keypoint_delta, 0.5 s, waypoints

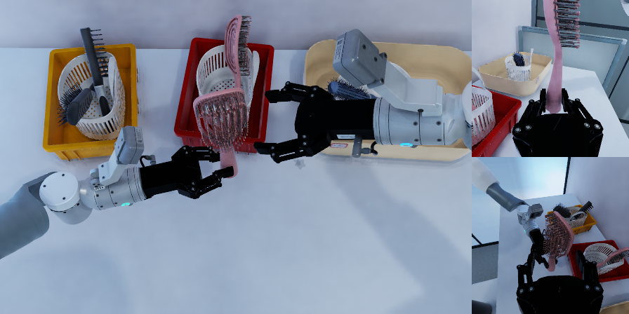R 54 520 298, -88 43 21, 21 -5 98, 72. L -6 684 309, 97 -3 23, 23 -10 -97, 25. Camera 852, 2 90 43, 100 -2 0

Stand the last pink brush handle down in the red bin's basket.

R504467518519519462495523474 L497504515497508490514500442
